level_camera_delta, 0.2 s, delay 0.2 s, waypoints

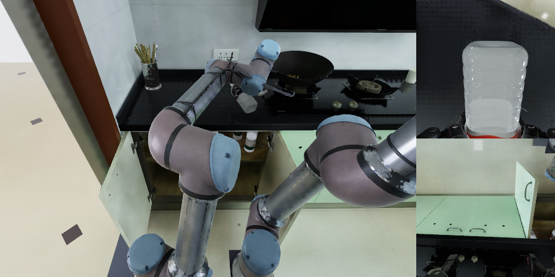R 539 186 411, 10 87 49, -99 10 3, 88. L 168 497 894, -15 85 51, -92 7 -39, 59. Camera 583, 1 66 75, 100 -1 0

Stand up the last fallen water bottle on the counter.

R500500500500500500501 L477466485566524508460
